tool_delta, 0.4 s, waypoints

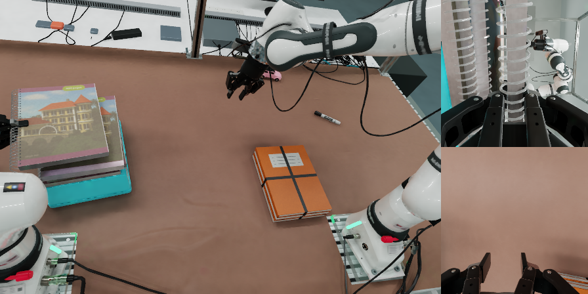R 176 651 743, -24 97 -2, 94 24 23, 48. L -435 666 509, 92 2 38, 1 -100 1, 20. Camera 865, 15 78 61, 98 -18 0

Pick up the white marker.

R490650480477493473501 L496512497498499500481
